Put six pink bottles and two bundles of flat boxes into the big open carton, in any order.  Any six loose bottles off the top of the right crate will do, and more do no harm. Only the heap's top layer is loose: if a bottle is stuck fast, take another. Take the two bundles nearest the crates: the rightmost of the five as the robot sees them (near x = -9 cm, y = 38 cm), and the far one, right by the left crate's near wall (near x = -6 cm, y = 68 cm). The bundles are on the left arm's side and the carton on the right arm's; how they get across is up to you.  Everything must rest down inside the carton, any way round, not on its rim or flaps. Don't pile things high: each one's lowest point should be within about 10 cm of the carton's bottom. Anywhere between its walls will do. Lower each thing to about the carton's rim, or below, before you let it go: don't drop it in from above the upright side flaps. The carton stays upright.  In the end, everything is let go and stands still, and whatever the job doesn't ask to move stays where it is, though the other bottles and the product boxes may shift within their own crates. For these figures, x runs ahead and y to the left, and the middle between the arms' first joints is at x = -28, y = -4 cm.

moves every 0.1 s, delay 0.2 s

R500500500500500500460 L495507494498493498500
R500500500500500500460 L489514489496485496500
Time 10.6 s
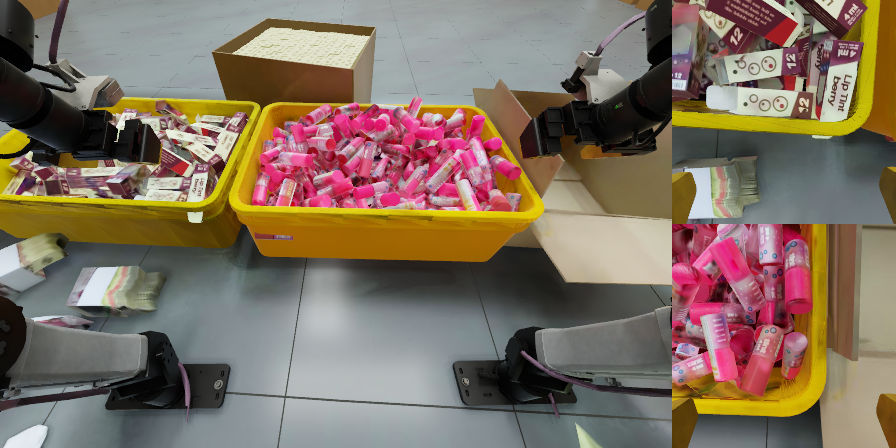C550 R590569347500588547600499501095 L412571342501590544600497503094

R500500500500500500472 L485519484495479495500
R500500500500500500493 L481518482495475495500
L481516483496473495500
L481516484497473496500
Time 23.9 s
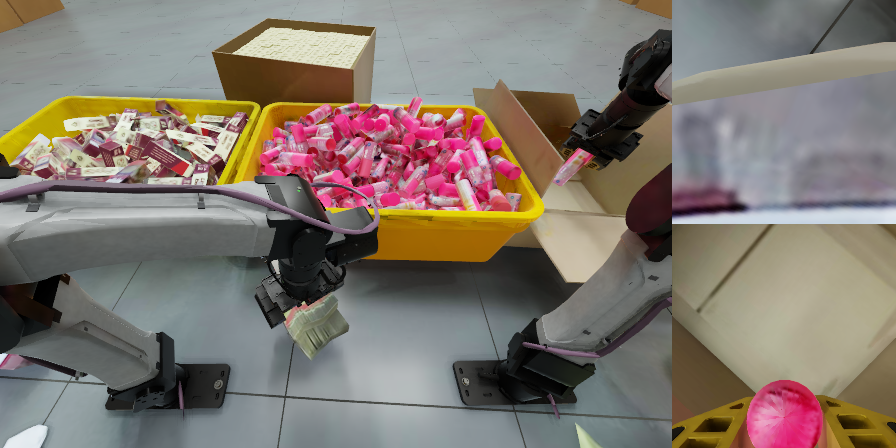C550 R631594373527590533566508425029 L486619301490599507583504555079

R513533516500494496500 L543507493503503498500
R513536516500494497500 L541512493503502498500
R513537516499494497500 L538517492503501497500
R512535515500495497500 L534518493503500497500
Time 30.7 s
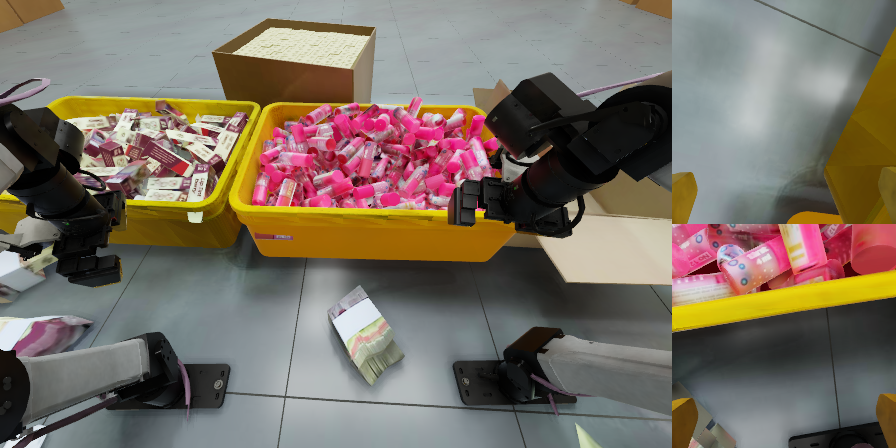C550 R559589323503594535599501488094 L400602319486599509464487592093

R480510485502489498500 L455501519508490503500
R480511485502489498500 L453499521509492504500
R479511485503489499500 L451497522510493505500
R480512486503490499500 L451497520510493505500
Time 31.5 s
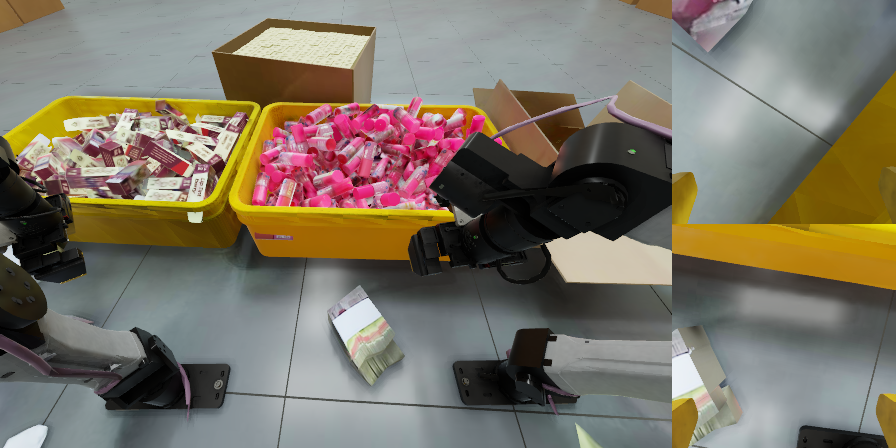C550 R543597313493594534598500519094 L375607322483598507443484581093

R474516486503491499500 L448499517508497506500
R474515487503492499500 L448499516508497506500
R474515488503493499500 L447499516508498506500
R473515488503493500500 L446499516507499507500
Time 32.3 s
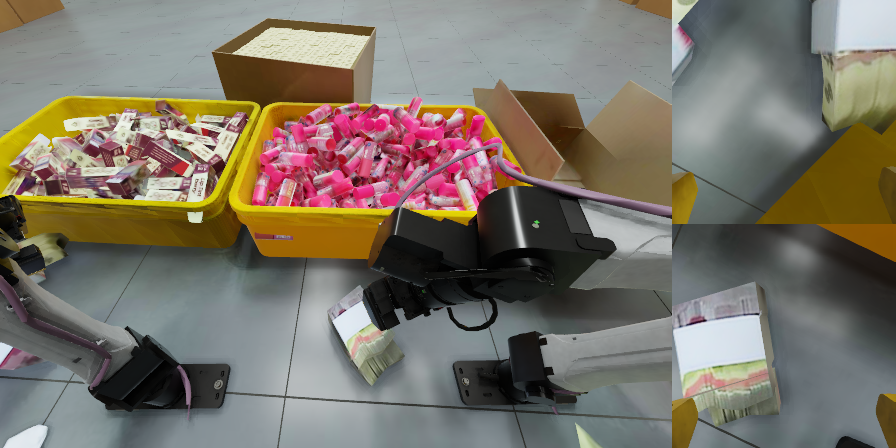C550 R524607301485594531590500544094 L347612326478597508434479573093

R483510493504498500500 L461498511506501506500
R491506497504500500500 L471496509505501505500
R494505498503500500500 L475496509505502505500
R495505499503501499500 L475495509505502505500
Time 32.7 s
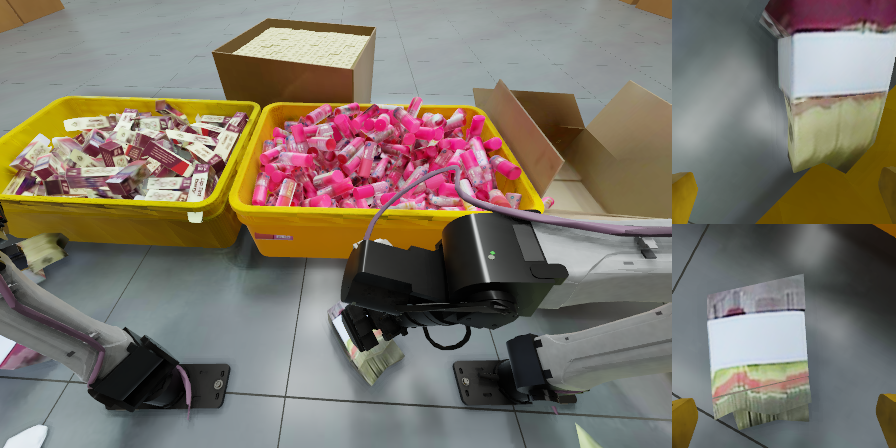C550 R516611296482594530587500550094 L335614327476597509433477571093

R496506498503500499500 L475496508505502505500
R496506498503500498500 L476497507505501505500
R497504498503500499500 L478497507505501504500
R498503499503501499500 L478496508505501504500
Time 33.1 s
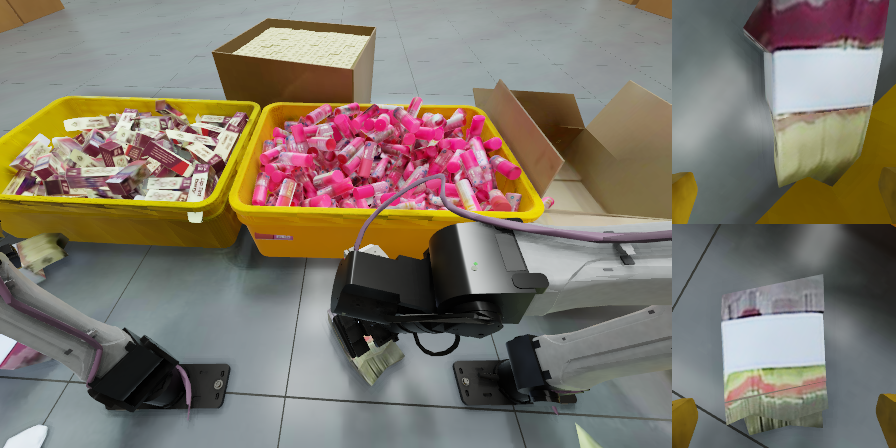C550 R514612295482594530586501551094 L332614328475596509433476571093

R498503499503501499500 L478496508505502505500
R498503499503501498500 L480496507504502504500
R500502500503501498500 L483496506504502504500
R501500501503501499500 L485495506504502504500
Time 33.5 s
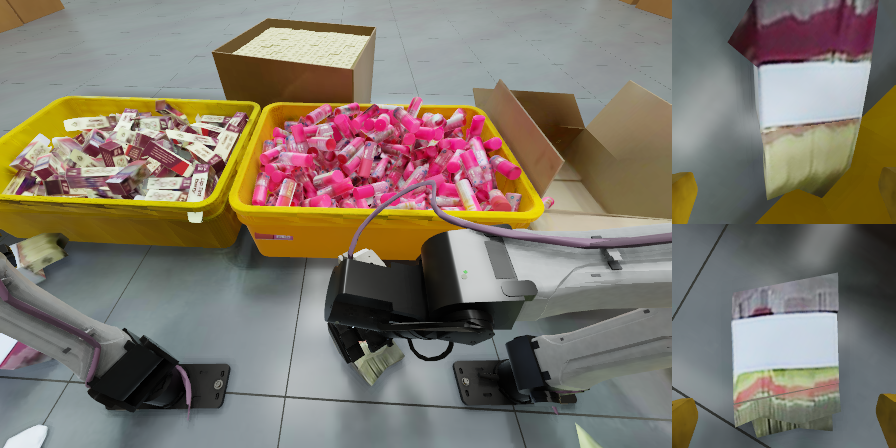C550 R512614294481594530586501551094 L329615328474596509433475570093

R502498502503501500500 L488495505504501504500
R503497503503501500500 L488495505504501504500
R503498502503501499500 L488495505504501503500
R504498502503501499500 L488495505504501503500
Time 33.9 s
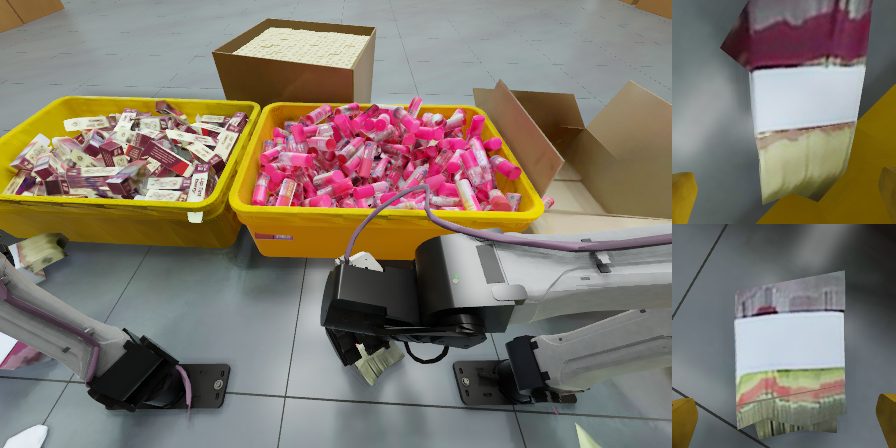C550 R511615294482594530586501552094 L328615329474596509433475570093

R504498502503501499500 L489496505504501503500
R504498502 L493497504503501503500
R504499501 L497499503
R503499500
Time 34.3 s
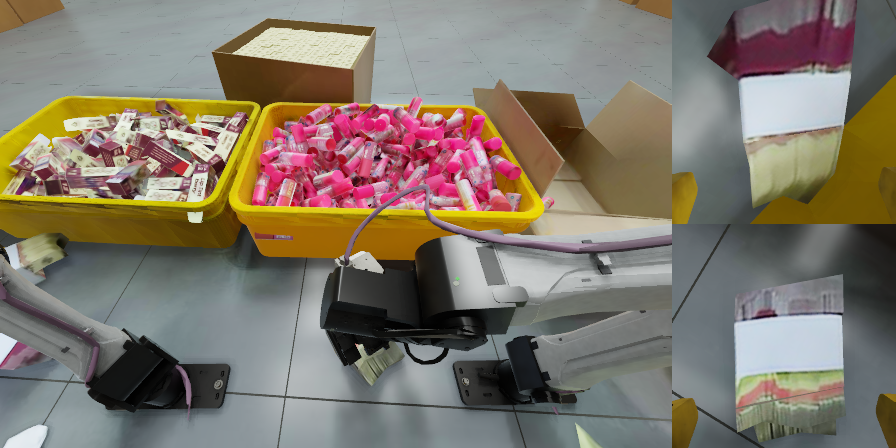C550 R511614294482593532586499551094 L325614329472595512434472570093

R502499500
L502501499
L502502498
L502501498
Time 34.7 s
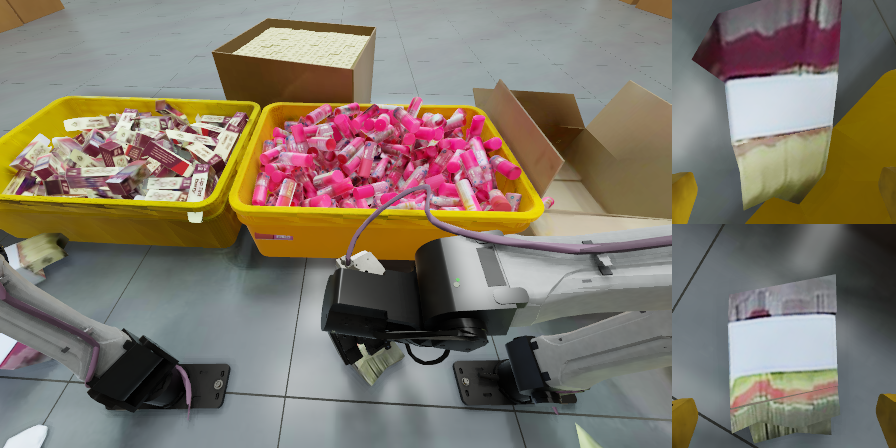C550 R512614294483593533586498551094 L324613330470594514435469570093

L502502498
L502501499
L502500499
hold
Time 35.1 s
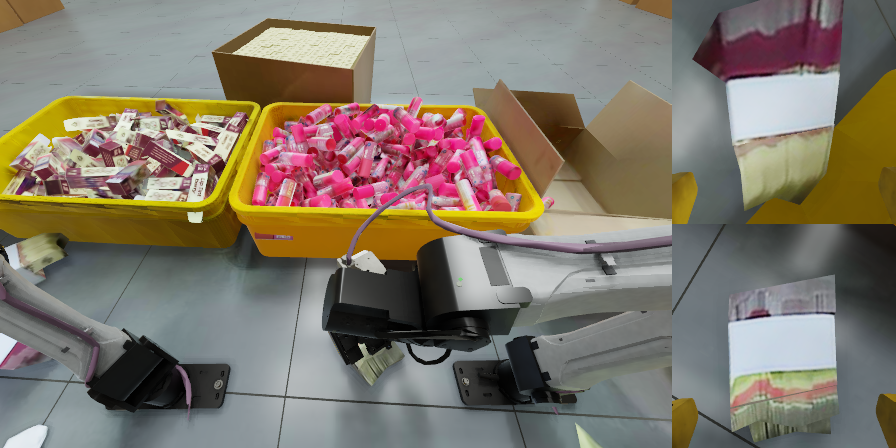C550 R512614294483593533586498551094 L325614330470595513435470570093

hold
R495514503500499500500 L500510495500502500500
R490528507500497500500 L500521491500503500500
R489531507500496500500 L499521491500504500500
R488530507499497500500 L494512497501503502500
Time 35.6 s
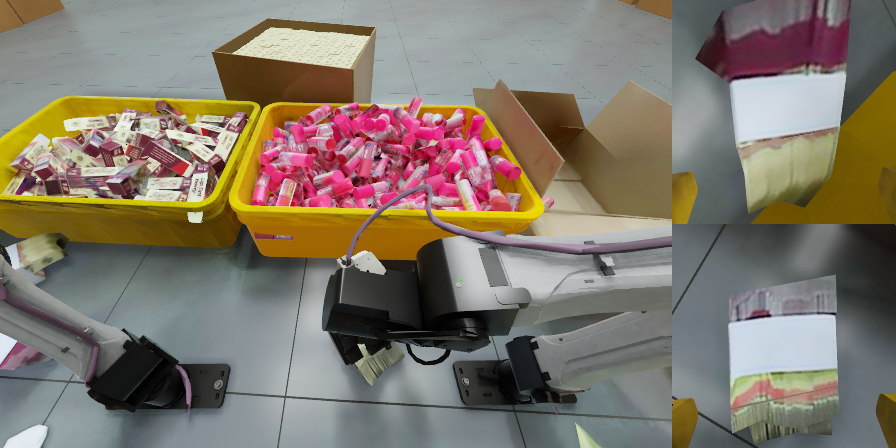C550 R512615294482593533586498551094 L325616329472595513435471571093

R487525504499497501500 L490504505503502504500
R488527504499497502500 L488514508503502504500
R491531503 L489524507
R492531503 L489530506
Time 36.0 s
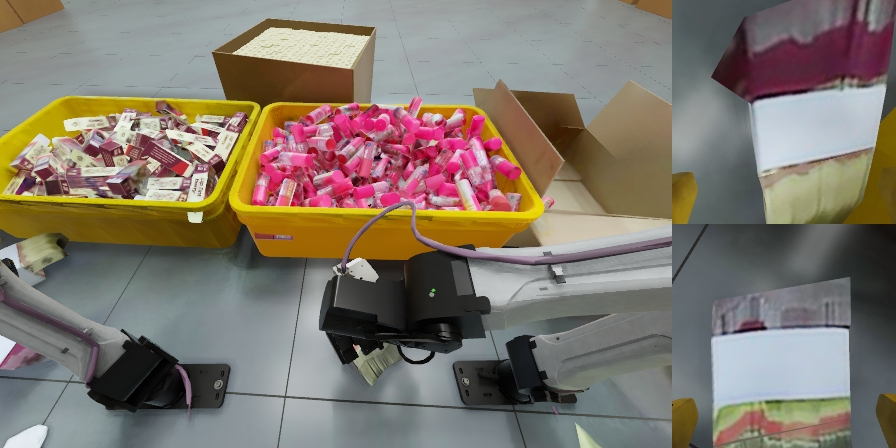C550 R510623297483593533585497552094 L325622327473595513436472572093

R491524502 L489527506
R491520502 L491523505
R493518502 L492518504
R495519501 L493516503
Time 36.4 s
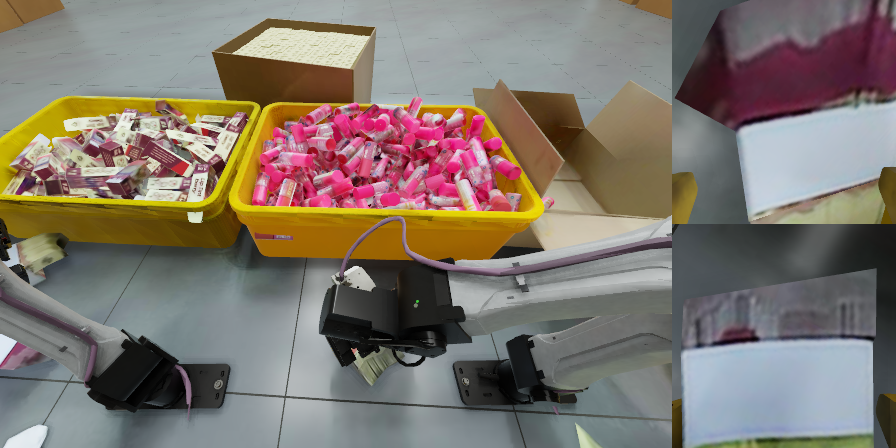C550 R510631298483593533585497553094 L323629328472595514437471572093

R496518501 L494516502
R496517500 L495516502
R497516501 L496516501
R497516500 L496515501
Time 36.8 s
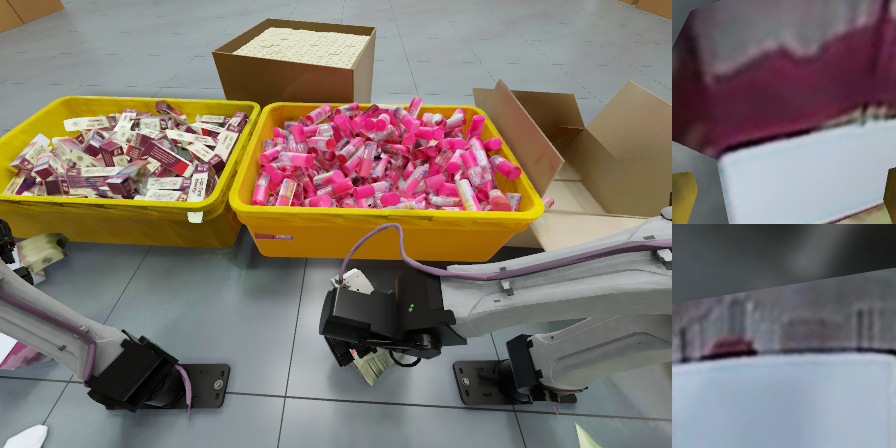C550 R510635298481592534585498553094 L322632329471595515438470572093

R497515500 L497515501
R498513499 L497513501
R498510499 L498510501
R498508499 L498508500
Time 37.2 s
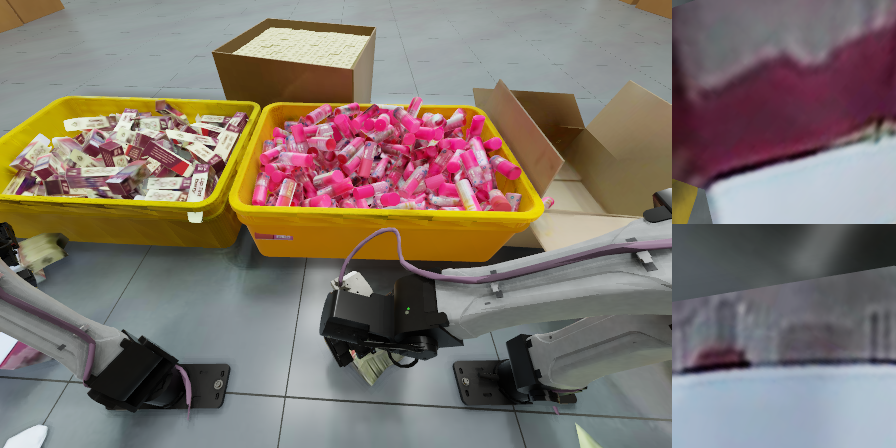C550 R509637299481592534585498553094 L321635329471594515438470572093

R498507499 L499507500
R499508499 L499507500
R500506499 L499507500
R500504499 L500507500
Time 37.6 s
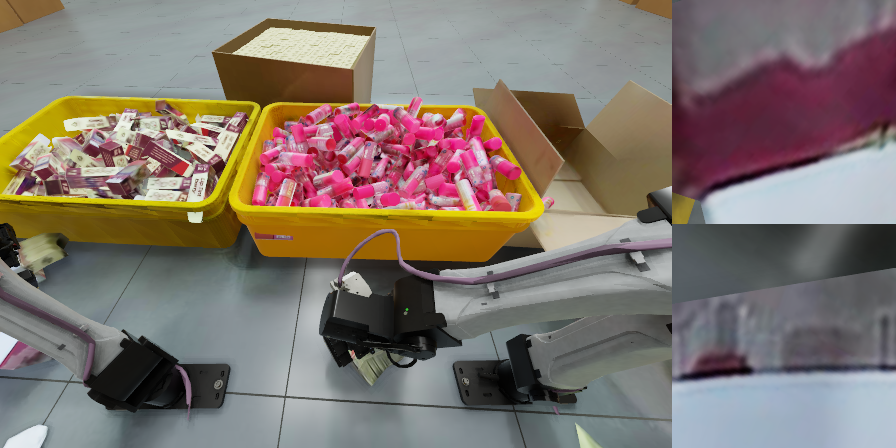C550 R509638299481592533585499553094 L321635329471594515438469572093

L500505500
hold
hold
hold
